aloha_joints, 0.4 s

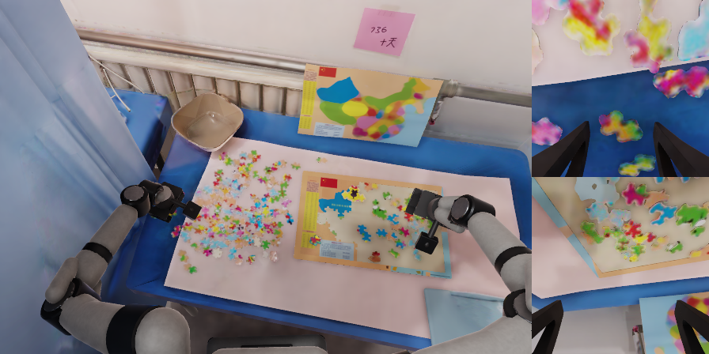R joints -89 69 -104 -82 -53 -26 -21, 402 -449 157, 39 -20 -90, 45 89 0, 89. L joints -34 52 -40 -89 -32 -5 -74, 486 274 20, 1 -1 -100, -91 42 -1, 50. Camera -3 6 1101, 49 -2 -87, -4 -100 0
[-0.592, 0.903, -0.699, -1.556, -0.559, -0.089, -1.294, 0.56, -1.551, 1.212, -1.822, -1.430, -0.921, -0.452, -0.375, 0.99]

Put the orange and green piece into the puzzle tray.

[-0.585, 0.888, -0.702, -1.535, -0.578, -0.086, -1.290, 0.57, -1.551, 1.212, -1.822, -1.430, -0.921, -0.452, -0.375, 1.00]
